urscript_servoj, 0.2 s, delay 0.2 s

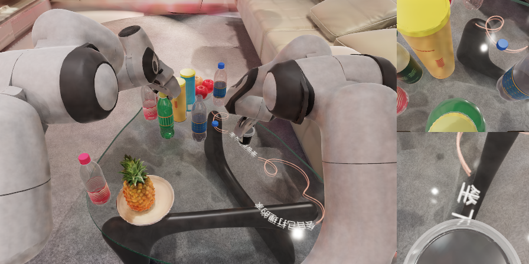R joints 2 44 -3 -99 19 149 -17, 687 -246 67, 12 14 -98, 72 -69 -1, 78. L joints -5 36 -7 -90 -12 143 85, 738 90 227, 25 -24 -94, -67 -74 1, 62. Camera -93 9 760, 75 -5 -66, -7 -100 0
servoj([0.0347, 0.7673, -0.0442, -1.7226, 0.3350, 2.5924, -0.2921]) # right
rq_move(0) # right
servoj([-0.0787, 0.6273, -0.1293, -1.5789, -0.2077, 2.4906, 1.4918]) # left
rq_move(52) # left

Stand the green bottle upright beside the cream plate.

servoj([0.0573, 0.7730, -0.0635, -1.7137, 0.3178, 2.5906, -0.2505]) # right
rq_move(2) # right
servoj([-0.0808, 0.6560, -0.1274, -1.5430, -0.1719, 2.4832, 1.4696]) # left
rq_move(76) # left
